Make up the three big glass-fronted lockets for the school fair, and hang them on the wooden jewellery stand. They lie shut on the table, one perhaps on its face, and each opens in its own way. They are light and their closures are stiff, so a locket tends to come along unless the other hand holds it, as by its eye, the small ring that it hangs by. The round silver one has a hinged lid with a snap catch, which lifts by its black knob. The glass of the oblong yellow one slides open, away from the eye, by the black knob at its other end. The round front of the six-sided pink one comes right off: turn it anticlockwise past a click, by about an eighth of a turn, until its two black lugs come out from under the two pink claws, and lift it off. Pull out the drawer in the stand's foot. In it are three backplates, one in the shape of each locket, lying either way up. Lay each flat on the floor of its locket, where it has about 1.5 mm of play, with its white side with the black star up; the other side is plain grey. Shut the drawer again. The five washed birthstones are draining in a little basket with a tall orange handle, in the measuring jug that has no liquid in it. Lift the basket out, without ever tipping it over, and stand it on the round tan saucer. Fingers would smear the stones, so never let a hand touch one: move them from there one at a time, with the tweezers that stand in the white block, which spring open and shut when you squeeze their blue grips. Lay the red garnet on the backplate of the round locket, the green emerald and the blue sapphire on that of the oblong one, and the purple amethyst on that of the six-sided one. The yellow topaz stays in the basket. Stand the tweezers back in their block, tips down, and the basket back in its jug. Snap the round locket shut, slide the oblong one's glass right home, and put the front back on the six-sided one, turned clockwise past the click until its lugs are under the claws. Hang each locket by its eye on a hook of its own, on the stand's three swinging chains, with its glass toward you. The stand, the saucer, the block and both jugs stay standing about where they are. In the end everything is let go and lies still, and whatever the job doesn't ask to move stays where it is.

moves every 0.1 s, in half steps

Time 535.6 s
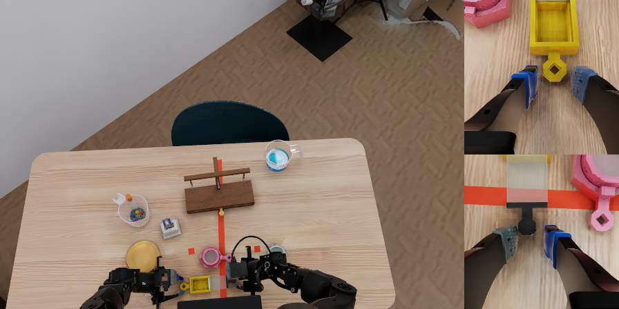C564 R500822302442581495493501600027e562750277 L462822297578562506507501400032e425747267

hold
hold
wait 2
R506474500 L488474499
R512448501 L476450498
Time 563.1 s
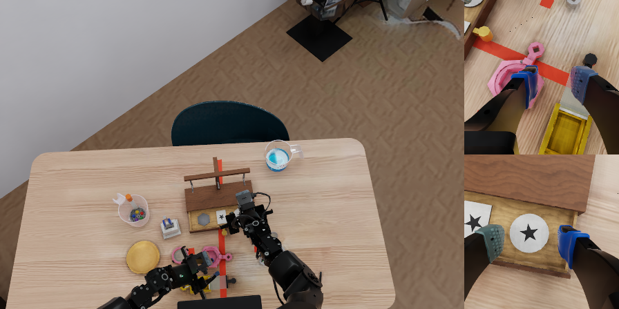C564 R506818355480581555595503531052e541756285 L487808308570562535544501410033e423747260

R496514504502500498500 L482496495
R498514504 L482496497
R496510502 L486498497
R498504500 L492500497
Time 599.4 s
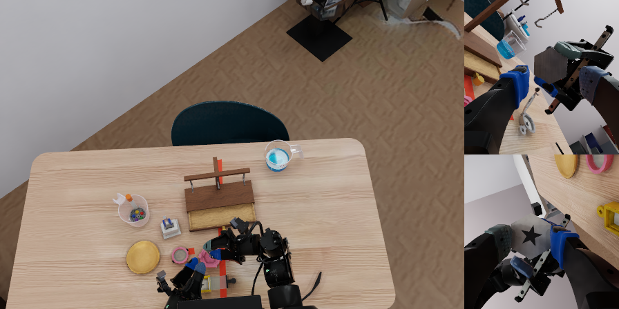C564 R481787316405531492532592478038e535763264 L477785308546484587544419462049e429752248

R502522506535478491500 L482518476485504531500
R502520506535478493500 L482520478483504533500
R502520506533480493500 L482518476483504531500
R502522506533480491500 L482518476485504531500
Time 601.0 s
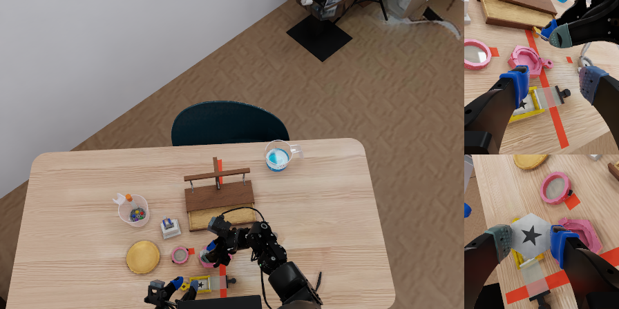C564 R478803317422561485529556578038e542759278 L470794298547532582581447474049e416737244

R511524507535478489500
R511526507535478489500
R507522507535478489500
R507520507535476489500
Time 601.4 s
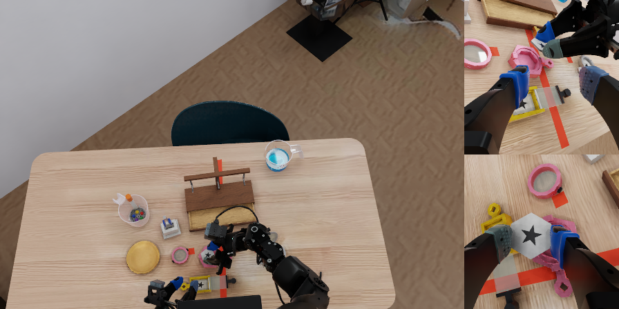C564 R479808318428569490519533592038e546756283 L470794298547532582581447474049e416737244

R505520506535478491500e512484523
R503520506535478493500e512482527
R507524509535478489500
R507522511523486492500
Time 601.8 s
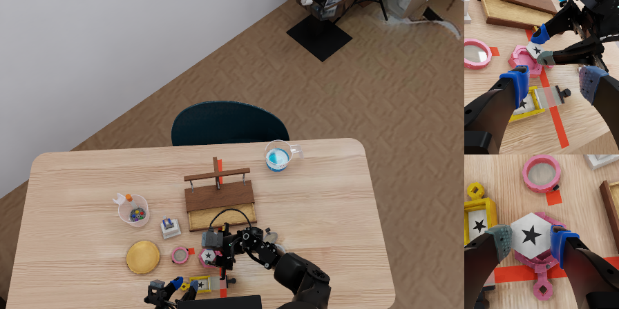C564 R480813318433574496506511599038e547754286 L470794298547532582581447474049e416737244

R503518506512494497500
R502518504506496497500
R498516502506496498500e493494511
R498514504506496498500e493494511
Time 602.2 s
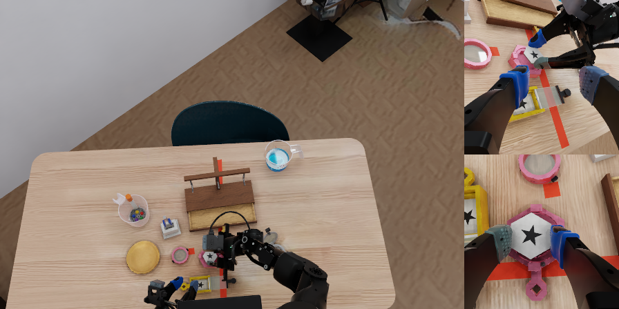C564 R480816318434575498503506600038e546753287 L470794298547532582581447474049e416737244

R500514504506496498500
R498510506506498498500
R498504502
hold
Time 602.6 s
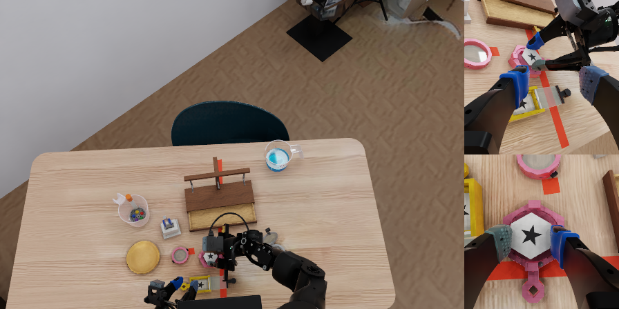C564 R481818319435576499502503600038e545753288 L470794298547532582581447474049e416737244

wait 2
R498506504500498500500
R498512504
R498508502
hold
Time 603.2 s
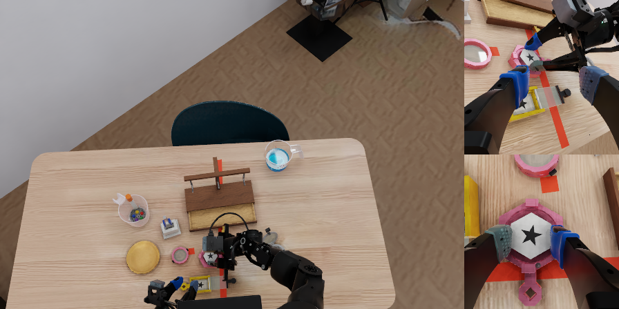C564 R480820319435576499502503600038e544753288 L470794298547532582581447474049e416737244

R496498500
hold
hold
hold
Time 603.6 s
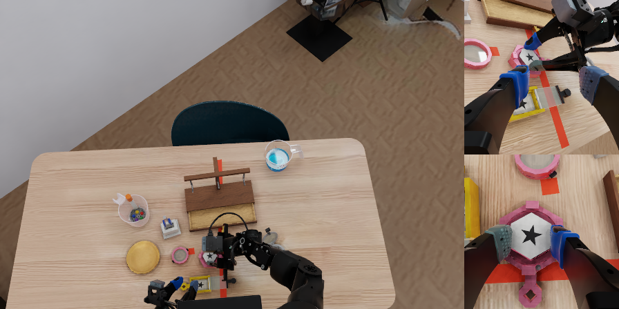C564 R480819319434575499501503600038e544753289 L470794298547532582581447474049e416737244

hold
hold
R500500500500500500514
R500500500500500500507
hold
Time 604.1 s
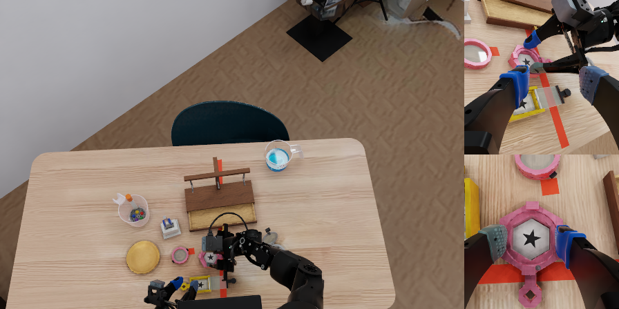C564 R480819319434575499501503600046e544753289 L470794298547532582581447474049e416737244

hold
hold
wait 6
R500478500 L510512527493500509495
R502454498 L522522552488498521495
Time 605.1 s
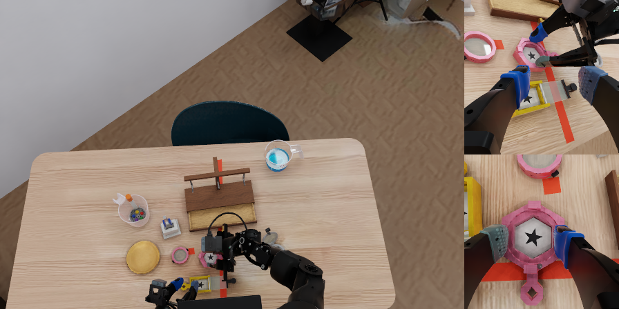C564 R480817319435576498501503600045e545753288 L470797299545541580584452477046e416738245

R500454500 L523508556495498516494
R535478489 L525502556497500510490
R560492473 L521516556491500517490
R571498466 L523512558493498517493
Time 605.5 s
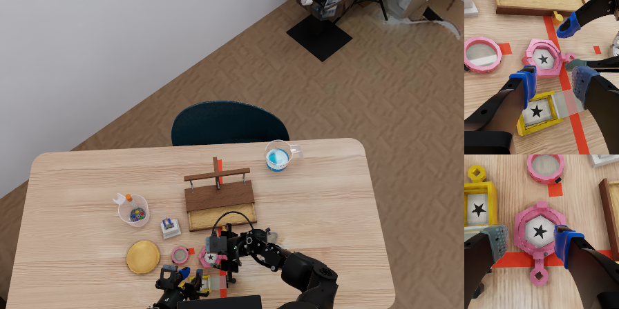C564 R483811317434575498499502600045e552752286 L473802306539552576590461480035e418741248

R573500462 L527510560495498516490
R573496462 L527516558493500517491
R571498464 L528516554493502517495
R575498464 L527516556493502517490
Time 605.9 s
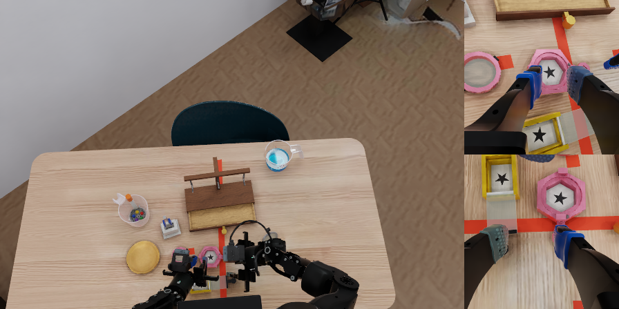C564 R496810310434575498500503600045e564747280 L477807316530564571595473485023e423747255

R575498462 L527516558490500519495
R573498464 L527512558492500519494
R573498462 L529510559495502518491e545526542
R567498463 L527512556495502518495e547524538
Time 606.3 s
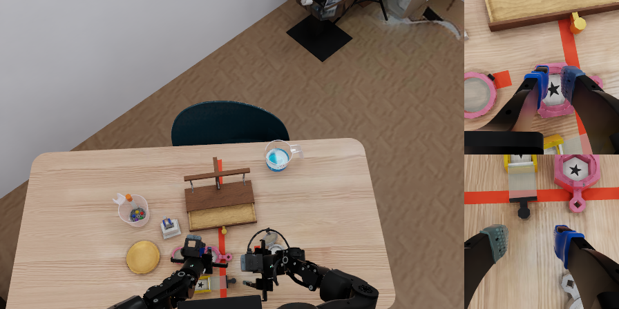C564 R508809303433575498501502600045e572742275 L481812324520574564598486486013e430752263

R563500465 L522510552495498514495
R548500472 L521504542497500510500
R528502482 L517502540497500510494
R513502491 L515506533495500512495
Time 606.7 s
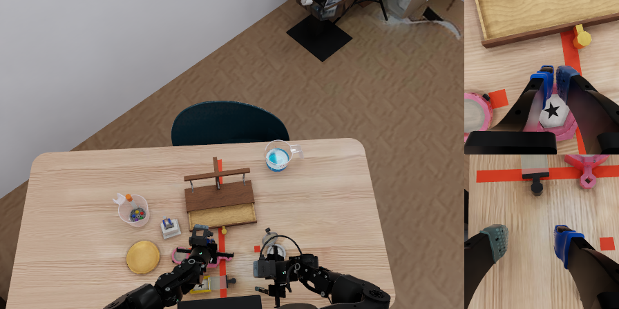C564 R515809300434575499501503600045e576738272 L483814330513579560599493488003e436754269

R502502496 L515504531497502510495e535510517
R502502496 L514500527499502508500e531510509
R502502496 L510502523500498504500
R502502496 L511508515496500504500
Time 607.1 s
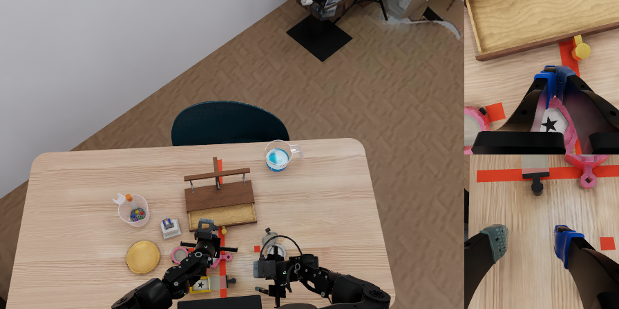C564 R515809300434575499501503600045e576738272 L485816334509581558599498487000e441755272

R502500496 L508504519498500506505
L510498525500500506500
L510498519
L507496513e516506497
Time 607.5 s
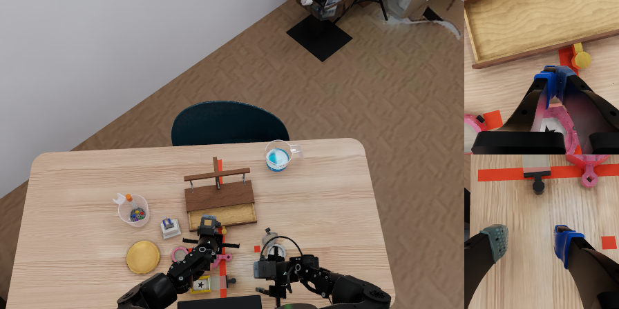C564 R516809299435576499501503600045e577737272 L486816336507582557599501487000e444755274

L503496508e513506493
hold
L504502498
hold
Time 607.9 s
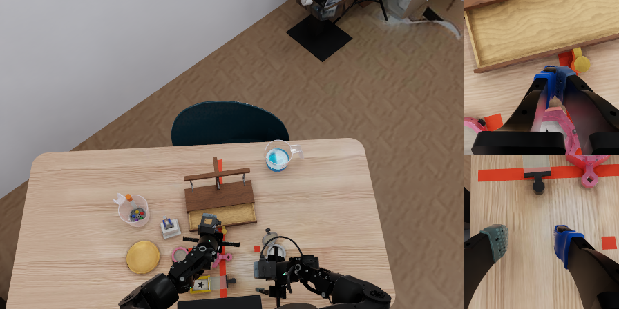C564 R516809299434576499501503600045e577737271 L486816337506582557599501488000e445756274

hold
hold
hold
hold
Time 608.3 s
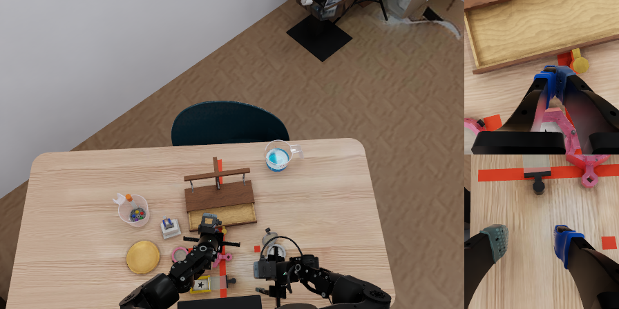C564 R516809299434576499501503600045e577737271 L486816337507582557599501488000e445756274

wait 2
L497522510
L496542520
L491530541
L495504558
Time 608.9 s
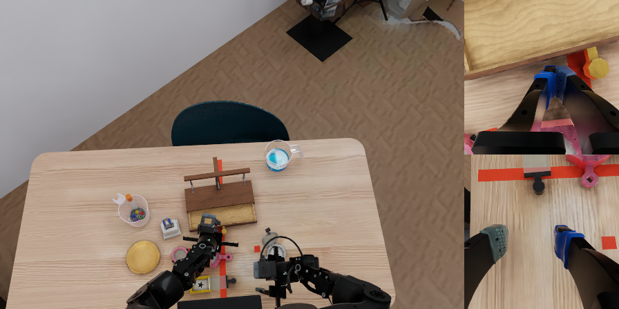C564 R516809299434576499501503600045e577737271 L485823339506584555599501487000e449757275

L498486554
L498486550506498500500
L498490544
L496488544
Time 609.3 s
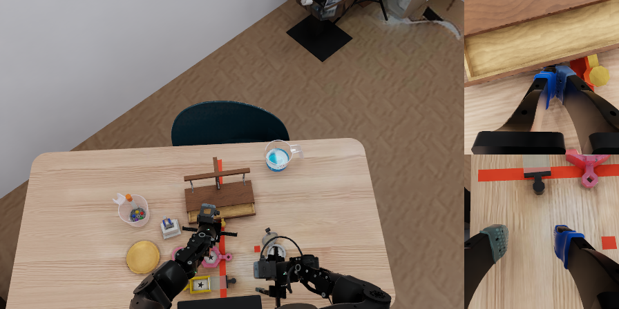C564 R516809299434576499501503600045e577737271 L484823347506583555599502487000e454755281

L499486542
L499488532
L500488528
L500490526
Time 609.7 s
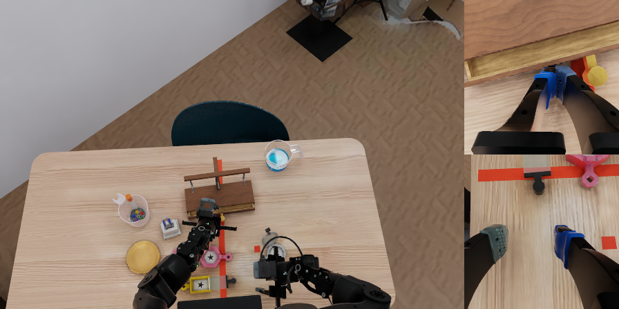C564 R516809299434576499501503600045e577737271 L484823351506583555599502487000e456753284

L500490526
L500490526
L500490526
L500490522
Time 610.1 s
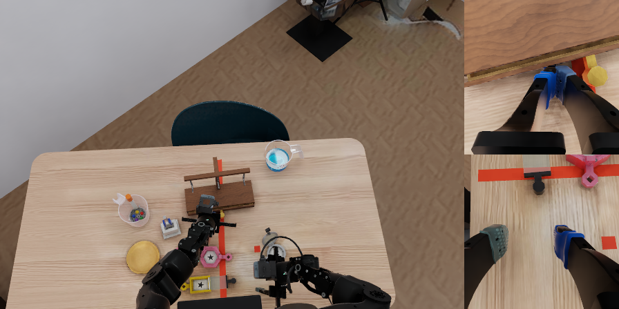C564 R516809299434576499501503600045e577737271 L484823354506583555599502487000e459752287

L501490516
L501490512
L501492510
L501492510
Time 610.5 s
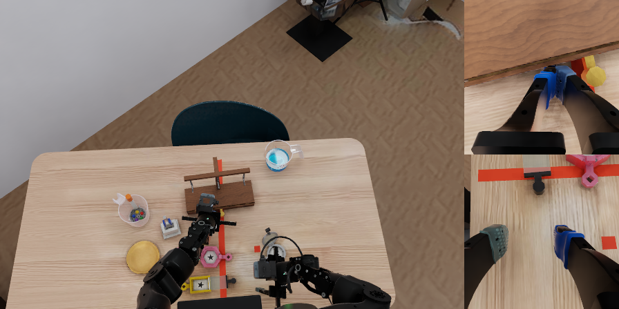C564 R516809299434576499501503600045e577737271 L484822355506583556599502487000e459751287

L501494508
L500496506
L500496504
L500496504
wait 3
L497472488
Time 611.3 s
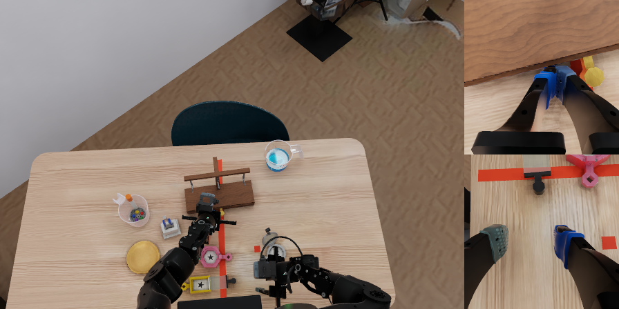C564 R516809299434576499501503600045e577737271 L484821355506582556599501488000e458751287

L494446473
L473442444504504500500
L445460411500504502500
L424468403502502502514
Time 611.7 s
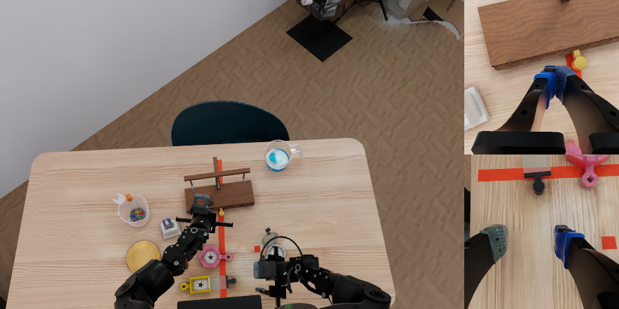C564 R516809299434576499501503600045e577737271 L480806349508578562599500488002e441752278

L417466411504502500506
L417474431504500502506
L418482449504500502500e444484427
L427486460504500500500e457484434
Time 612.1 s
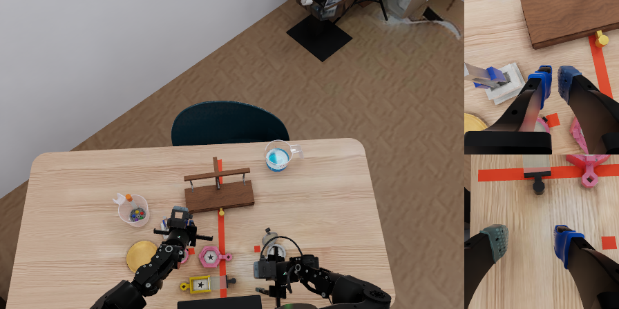C564 R516809299434576499501503600045e577737271 L466798340509573568599501486009e426749266

L425492466504498500511
L424494468502500502510
L422492475504500502506
L421492479504500502510
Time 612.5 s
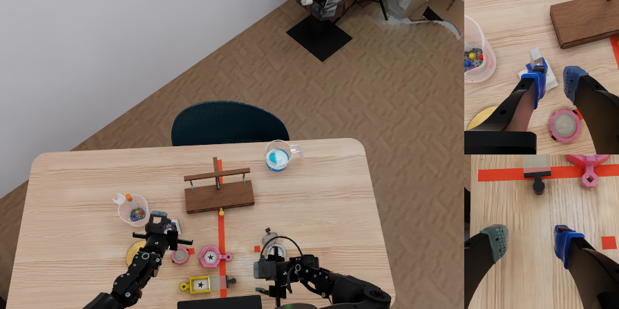C564 R516809299434576499501503600045e577737271 L453793337510568573599501486020e419743258

L419494481504498502510
L419492485504498502506
L447502486
L444506495500498502506
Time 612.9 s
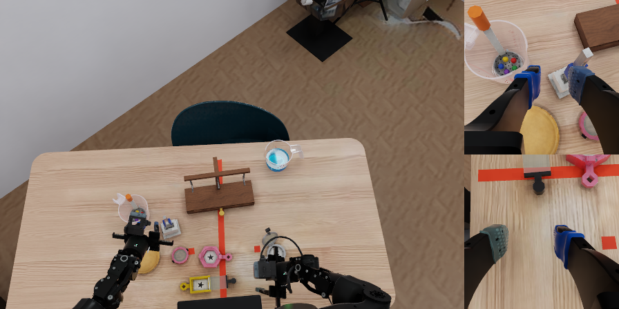C564 R516809299434576499501503600045e577737271 L441789337509564576599502486028e414737255

L443500507502500498506
L422496516504496502500
L431498530504498502500
L444498544504498502500
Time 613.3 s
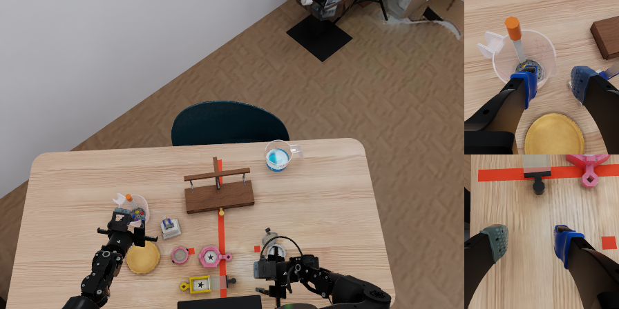C564 R516809299434576499501503600045e577737271 L429788342511561579599502485033e413736256

L454496548504496500500
L473496538504500498500
L482506529
L488516523
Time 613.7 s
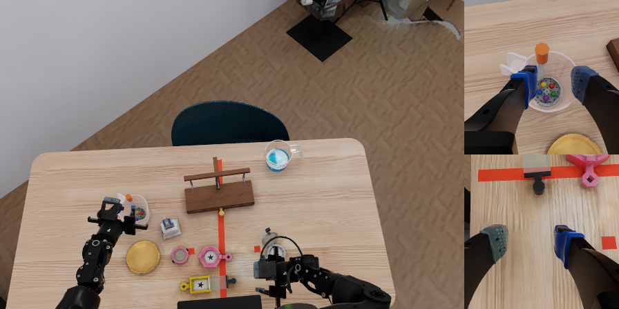C564 R516809299434576499501503600045e577737271 L424787349511558581599502486033e415737260

L494518522e518522520
L499518516
L497516512
L497518508
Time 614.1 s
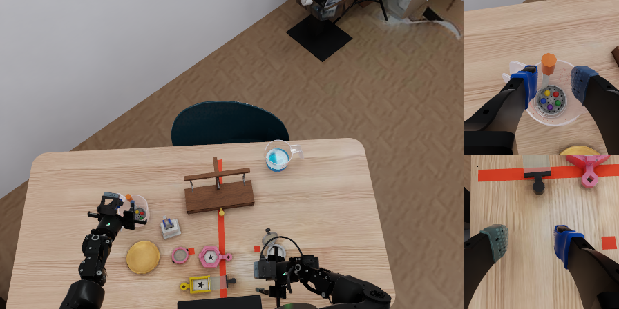C564 R516809299434576499501503600045e577737271 L422788354511557581599501486033e418740264

L497516508498500500500
L499516508
L500518506
L500514502
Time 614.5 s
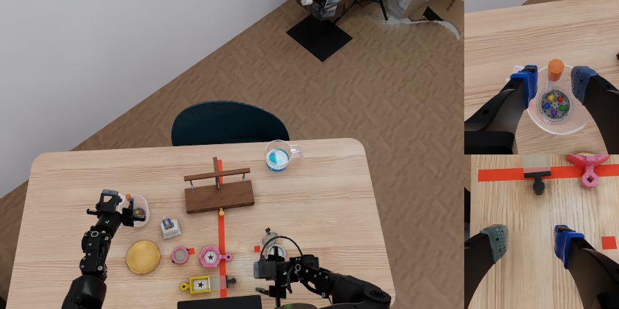C564 R516809299434576499501503600045e577737271 L421789356511557582599501486033e419741267

L502512496
L505512492
L505514492
L503514490
L503514492
L503512492
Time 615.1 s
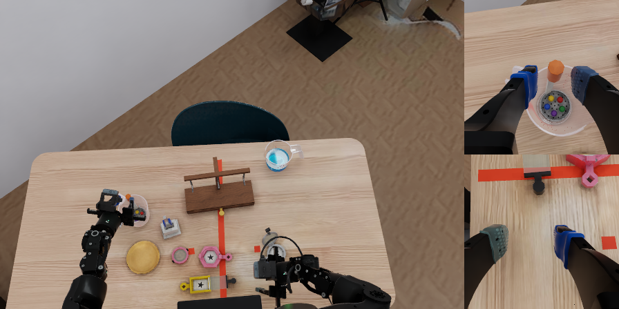C564 R516809299434576499501503600045e577737271 L421790356511557581599501486033e419741267

L502508494
L500506496
L500504496
hold
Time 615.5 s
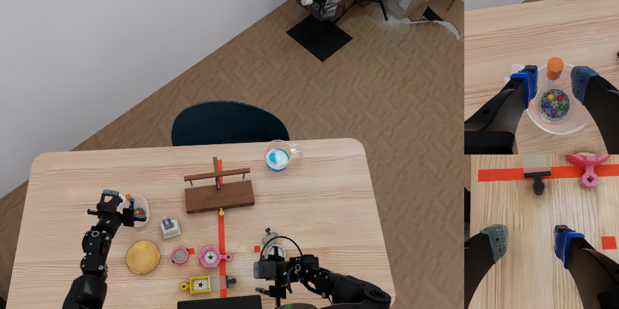C564 R516809299434576499501503600045e577737271 L421790356511557581599501486033e419741267

hold
hold
hold
L501510510
L504520520502498500500
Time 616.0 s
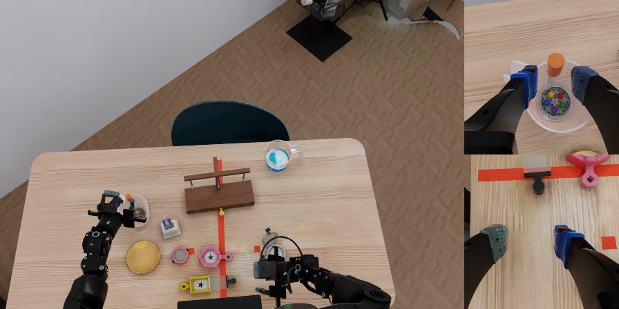C564 R516809299434576499501503600045e577737271 L421793356510558580599502486033e420742268

L508520527
L512512529
L504504520502500500466
L503496512502500500466
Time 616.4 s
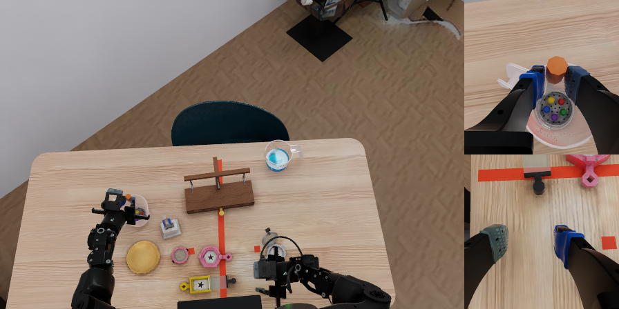C564 R516809299434576499501503600045e577737271 L422796359510558581599502487019e423744272

L501492508502500500479
L502492506502500500483
L502494506502500498483
L500494506502500498483
L500468504
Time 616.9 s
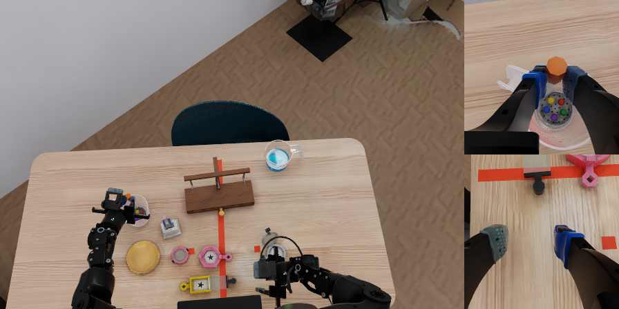C564 R516809299434576499501503600045e577737271 L423796359510559580599501486017e423743272

L496446502502498500490
L494432500
L488434495
L493438493
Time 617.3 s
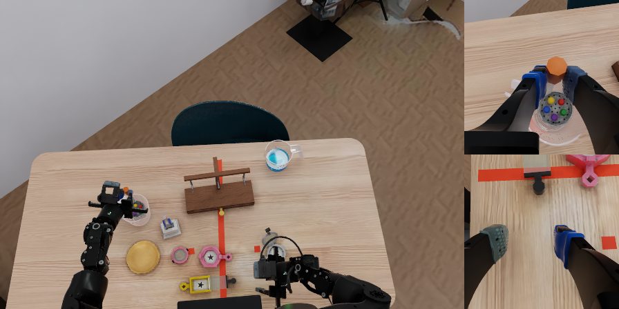C564 R516809299434576499501503600045e577737271 L423785360510557581599501487017e419741269

L494436496
L494434500
L494432502
L494454502
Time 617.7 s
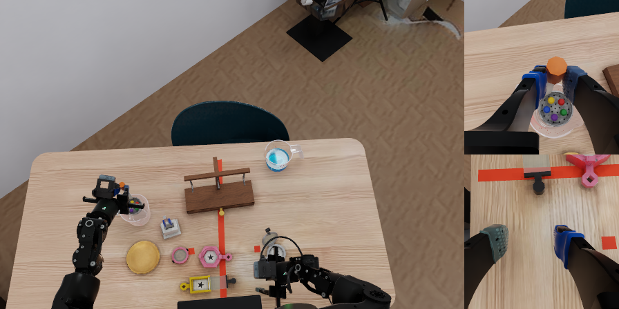C564 R516809299434576499501503600045e577737271 L423774360510559580599501487017e415736267

L494474503
L496492500
L496496500
L496496500
L496496500
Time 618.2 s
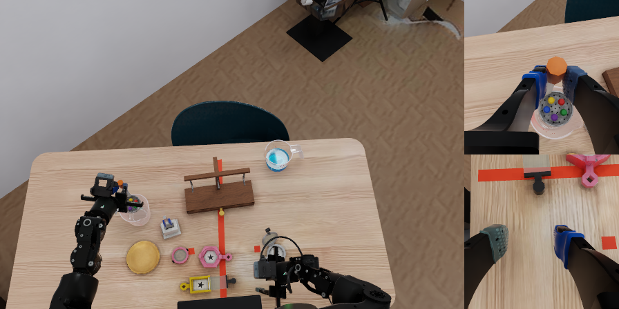C564 R516809299434576499501503600045e577737271 L422771360510558581599502487017e415735266

L496498500
hold
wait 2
L510502471500512500490
L519504441498526502490
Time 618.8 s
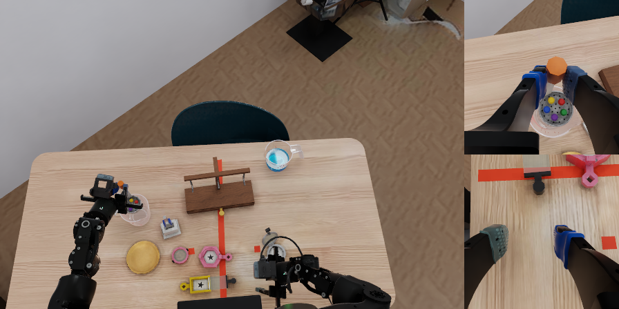C564 R516809299434576499501503600045e577737271 L424769357515557581598501481017e413734264

L515510441496524504490
L509512437496522504490
L520506431498528502490
L513508441496522504490
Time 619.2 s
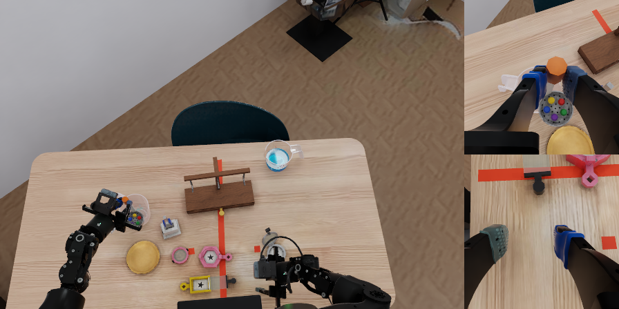C564 R516809299434576499501503600045e577737271 L428770346528558577593502464017e409728257

L511510439496522504490
L520506431498528502490
L515508441496522504490
L511524441494522503490
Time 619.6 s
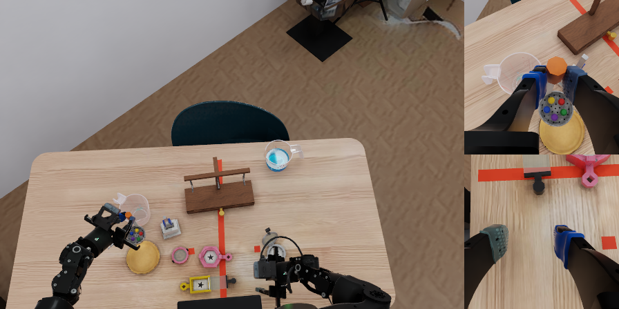C564 R516809299434576499501503600045e577737271 L431770335540558571586503449017e407721252

L517532437496526504490
L512534447494520503490
L507554464494510502490
L503568482498506500490
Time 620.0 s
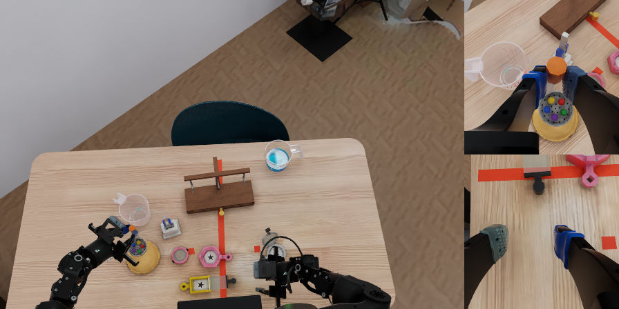C564 R516809299434576499501503600045e577737271 L433777328546560565579505439017e407719251

L505556488
L508546497
L506540504
L504548500
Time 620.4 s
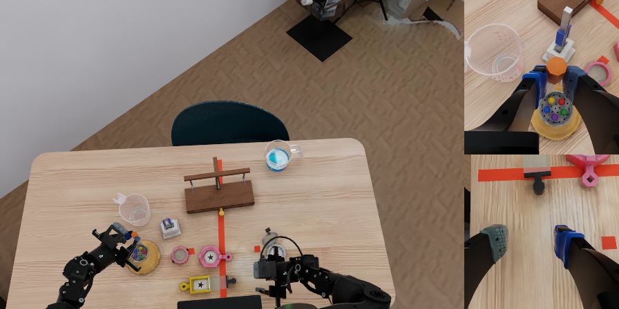C564 R516809299434576499501503600045e577737271 L432786326547561564579504439017e409727252

L508534499
L506526502
L506522502
L506522500
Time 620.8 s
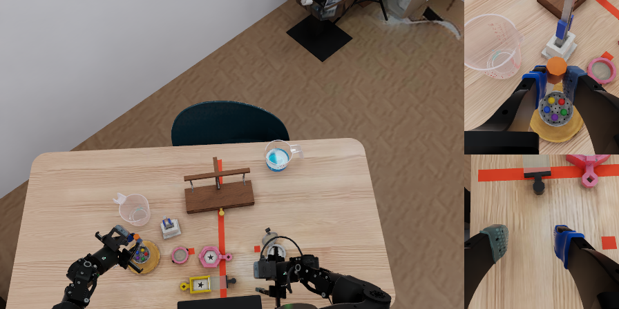C564 R516809299434576499501503600045e577737271 L433791326547561564579503439017e411731253

L506520500e501504512
L506516500e499500512
L502512502
L500508506
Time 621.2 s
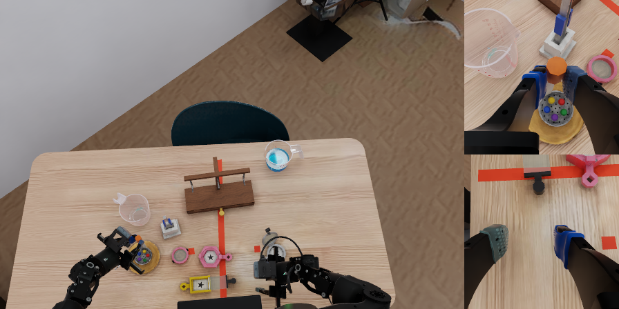C564 R516809299434576499501503600045e577737271 L433794326547561564579503439017e411731254

L502516502
L506514500500500500519
L506506500500500498519
L506504498500502498516
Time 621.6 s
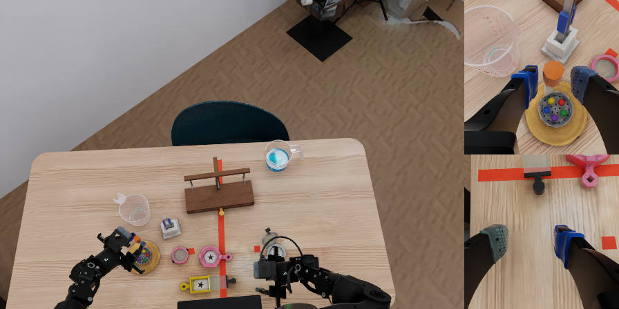C564 R516809299434576499501503600045e577737271 L433795327547560565579503439033e412733255

L504504498
L504504498
L504504498
L504504498
